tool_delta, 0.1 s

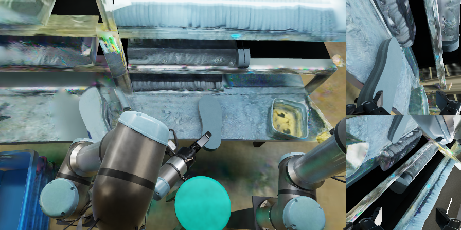R 571 695 295, -59 2 81, -56 -73 -39, 88. L 147 845 320, 62 32 71, 37 -92 10, 88. Camera 962, 2 89 45, 100 -2 0

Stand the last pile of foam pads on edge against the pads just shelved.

R500500500500500500500 L477456457491490479500
